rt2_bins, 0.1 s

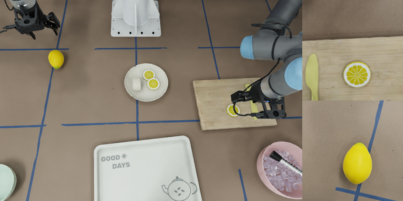R 240 -385 139, -7 -3 -100, 24 -97 1, 87. L 559 419 109, -17 1 -98, -1 -100 0, 80. Camera 854 -1 801, -41 7 -91, 6 100 5

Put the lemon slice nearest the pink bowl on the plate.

0 128 128 128 128 128 128 1 129 128 117 128 120 128 23
